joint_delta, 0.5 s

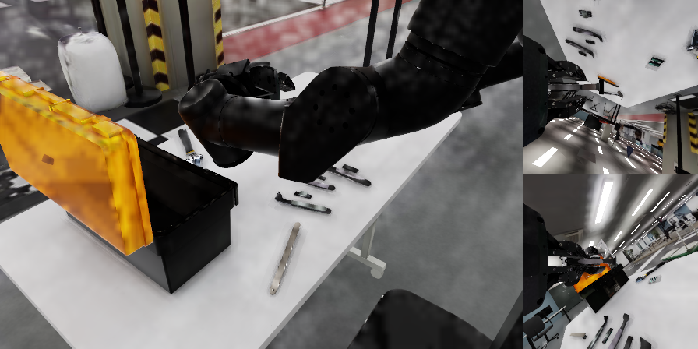R joints 13 -24 20 -86 -131 42 11, 353 -23 207, 63 77 3, -43 38 -82, 15. L joints -19 14 -10 -66 130 69 48, 412 -1 191, 11 -88 -46, 42 -38 82, 38. Camera -36 663 544, 51 -65 -57, -79 -62 0

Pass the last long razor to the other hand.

R500500500500500500500485 L631514517270432333483523
